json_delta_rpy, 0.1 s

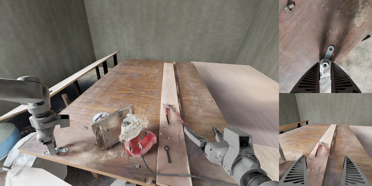R 220 -247 190, 93 3 -36, 2 -100 -3, 119. L 228 483 25, -9 15 -99, -86 -51 0, 35. Base. Camera -116 26 604, 84 0 -54, -1 -100 0

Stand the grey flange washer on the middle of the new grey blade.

{"left": {"position": {"x": 2.8, "y": -3.0, "z": 9.0}, "rotation": {"roll": 0.0, "pitch": 0.2, "yaw": -0.9}, "grip": 0.11}, "base": {"forward": -0.2, "left": 0.0, "turn_left": 0.0}}
